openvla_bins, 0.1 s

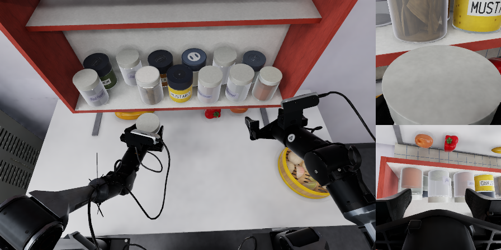R 220 -24 604, -22 -42 88, -96 24 -13, 98. L -131 7 734, 28 -70 66, 96 23 -16, 77. Camera 803, -1 -51 -86

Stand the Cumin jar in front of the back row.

128 128 128 128 128 128 254 117 118 113 127 124 123 95
